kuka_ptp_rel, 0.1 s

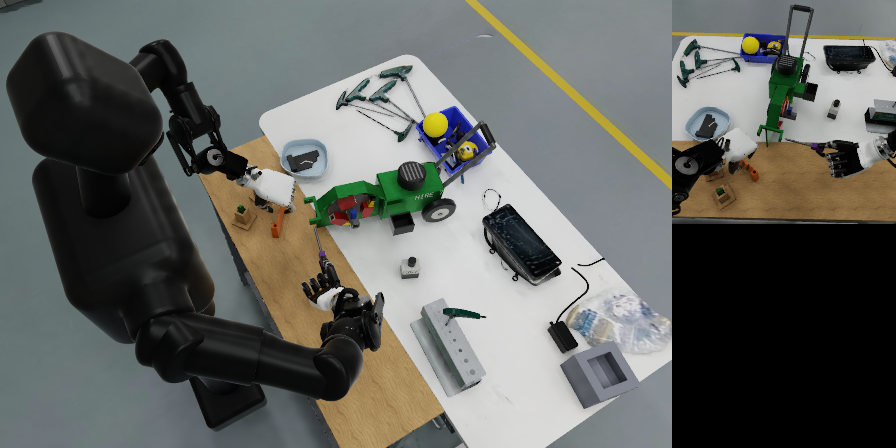R joints 62 -29 -15 71 54 1 -34, 339 -58 122, 42 91 -3, -17 4 -98, 14, tips -40 131 183, -44 169 202, -47 126 145, -65 132 133, -87 137 128. L joints -63 33 27 -104 105 9 42, 317 147 68, -9 -15 -98, 82 -57 1, 28, tips 36 106 196, 39 169 208, 41 119 149, 61 124 139, 84 127 136. Camera 92 -569 1270, 24 44 -86, 87 -49 0

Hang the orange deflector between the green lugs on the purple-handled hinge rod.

R: GRIP(0.0)
L: PTP_REL {A1 0.45, A2 -0.55, A3 0.11, A4 1.00, A5 0.06, A6 0.28, A7 -0.32}
L: GRIP(25.2)
